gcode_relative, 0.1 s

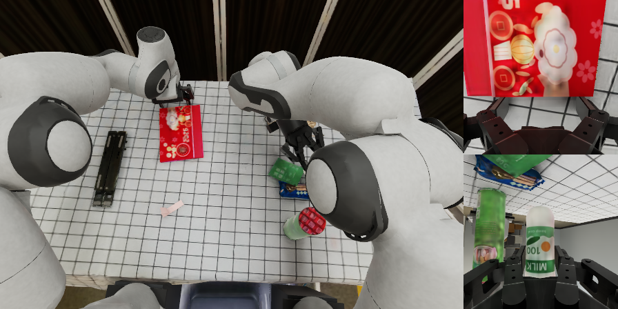R 424 -228 141, -78 -53 -34, 56 -83 -1, 36. L 670 229 7, -1 1 -100, -19 98 1, 85. Camera 160 -14 838, 36 3 -93, 7 -100 0

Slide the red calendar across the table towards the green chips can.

T1 G91 G1 X0.0 Y0.0 Z0.0 A0.0 B0.0 C0.0 S0.0
T2 G91 G1 X-5.3 Y-0.5 Z0.0 A-0.1 B0.1 C1.0 S85.0
